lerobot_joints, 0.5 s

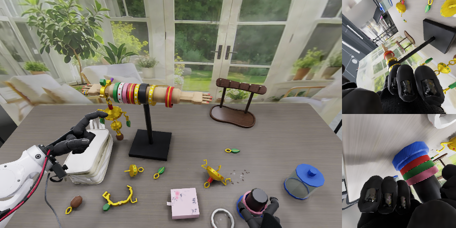R joints -120 -69 65 -101 -7 39 -66, 316 -291 40, 83 15 -54, -18 98 0, 86, tips -56 -98 207, -43 -208 204, -10 -117 108, 4 -115 106, 15 -113 96. L joints 97 -51 -90 -92 -9 -27 -28, 436 199 258, -11 -99 4, 99 -11 -8, 93, tips -66 102 194, -46 217 193, -8 129 111, 4 125 96, 20 119 86. Camera 87 -21 690, 73 2 -68, 2 -100 -1
{"right_j1.pos": -119.9, "right_j2.pos": -69.3, "right_j3.pos": 64.9, "right_j4.pos": -100.9, "right_j5.pos": -7.5, "right_j6.pos": 39.1, "right_j7.pos": -66.4, "right_grip.pos": 88, "right_thumb_x.pos": -56.3, "right_thumb_y.pos": -98.0, "right_thumb_z.pos": 207.4, "right_index_x.pos": -43.1, "right_index_y.pos": -207.8, "right_index_z.pos": 204.3, "right_middle_x.pos": -9.6, "right_middle_y.pos": -117.4, "right_middle_z.pos": 108.0, "right_ring_x.pos": 4.3, "right_ring_y.pos": -115.4, "right_ring_z.pos": 106.4, "right_little_x.pos": 15.1, "right_little_y.pos": -112.8, "right_little_z.pos": 96.5, "left_j1.pos": 97.1, "left_j2.pos": -51.5, "left_j3.pos": -90.1, "left_j4.pos": -92.2, "left_j5.pos": -9.1, "left_j6.pos": -26.9, "left_j7.pos": -27.7, "left_grip.pos": 100, "left_thumb_x.pos": -66.3, "left_thumb_y.pos": 102.3, "left_thumb_z.pos": 194.4, "left_index_x.pos": -46.2, "left_index_y.pos": 216.8, "left_index_z.pos": 192.6, "left_middle_x.pos": -8.1, "left_middle_y.pos": 128.7, "left_middle_z.pos": 111.0, "left_ring_x.pos": 4.3, "left_ring_y.pos": 125.1, "left_ring_z.pos": 96.5, "left_little_x.pos": 20.3, "left_little_y.pos": 118.6, "left_little_z.pos": 86.2}

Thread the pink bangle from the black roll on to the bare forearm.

{"right_j1.pos": -119.7, "right_j2.pos": -69.4, "right_j3.pos": 64.9, "right_j4.pos": -100.8, "right_j5.pos": -7.4, "right_j6.pos": 39.4, "right_j7.pos": -66.1, "right_grip.pos": 72, "right_thumb_x.pos": -46.5, "right_thumb_y.pos": -105.1, "right_thumb_z.pos": 209.4, "right_index_x.pos": -32.1, "right_index_y.pos": -196.7, "right_index_z.pos": 206.5, "right_middle_x.pos": -9.7, "right_middle_y.pos": -117.5, "right_middle_z.pos": 108.0, "right_ring_x.pos": 4.2, "right_ring_y.pos": -115.4, "right_ring_z.pos": 106.4, "right_little_x.pos": 15.1, "right_little_y.pos": -112.8, "right_little_z.pos": 96.4, "left_j1.pos": 97.1, "left_j2.pos": -51.5, "left_j3.pos": -90.1, "left_j4.pos": -92.2, "left_j5.pos": -9.1, "left_j6.pos": -26.9, "left_j7.pos": -27.7, "left_grip.pos": 100, "left_thumb_x.pos": -66.3, "left_thumb_y.pos": 102.3, "left_thumb_z.pos": 194.4, "left_index_x.pos": -46.2, "left_index_y.pos": 216.8, "left_index_z.pos": 192.6, "left_middle_x.pos": -8.1, "left_middle_y.pos": 128.7, "left_middle_z.pos": 111.0, "left_ring_x.pos": 4.3, "left_ring_y.pos": 125.1, "left_ring_z.pos": 96.5, "left_little_x.pos": 20.2, "left_little_y.pos": 118.7, "left_little_z.pos": 86.2}
